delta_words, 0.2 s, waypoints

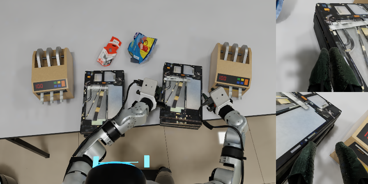R 273 853 369, -33 45 83, 84 -26 47, 27. L 84 858 384, 42 52 74, 90 -18 -39, 0. Camera 944, 1 92 40, 100 -1 0

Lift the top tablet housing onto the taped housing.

R left 5 up 7 away 2 tipaway 1 ccw 1 tipleft 1 open 2 L right 16 up 9 near 8 cw 3 tipright 2
